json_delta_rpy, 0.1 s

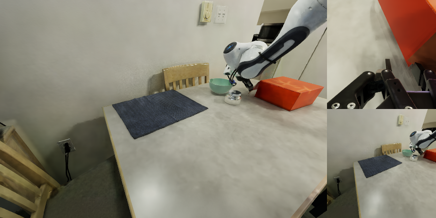R 689 -235 43, -11 -69 -72, -86 43 -28, 35. Camera 263 633 363, 75 -41 -52, -49 -87 -1

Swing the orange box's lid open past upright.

{}
